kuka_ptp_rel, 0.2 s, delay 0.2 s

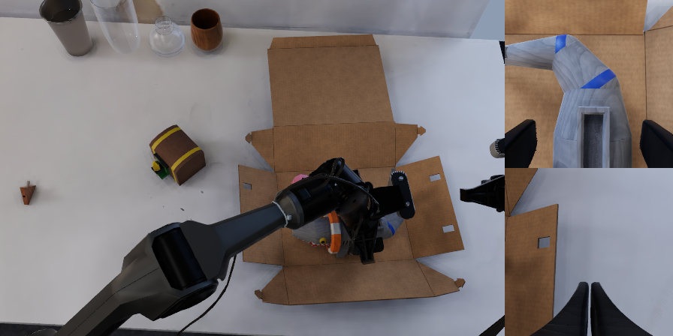R joints -37 89 -53 30 37 -58, 345 -411 125, 51 4 -86, 11 -99 2, 1. L joints -61 140 -126 -13 56 31, 282 -210 57, 6 -40 -91, -99 -11 -2, 74. Camera -3 3 857, 44 1 -90, 5 -100 2

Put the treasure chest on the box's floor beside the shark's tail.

R: PTP_REL {A1 0.02, A2 -0.20, A3 0.22, A4 -0.12, A5 -0.15, A6 0.34}
L: PTP_REL {A1 0.56, A2 -5.80, A3 3.65, A4 0.17, A5 1.23, A6 -0.07}
L: GRIP(74.7)
